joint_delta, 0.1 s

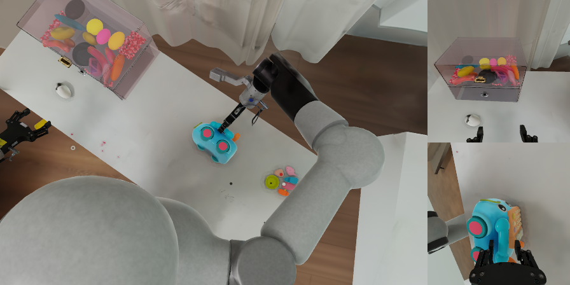R joints 82 34 -119 -67 67 49 63, 337 -139 123, -49 41 -77, 63 -44 -64, 40. L joints 52 26 -56 -119 -25 25 -58, 265 427 256, 75 -32 -57, -40 -92 0, 69. Camera 167 -120 1123, 11 1 -99, 12 -99 0

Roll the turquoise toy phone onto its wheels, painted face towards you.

R494499502496503500492501
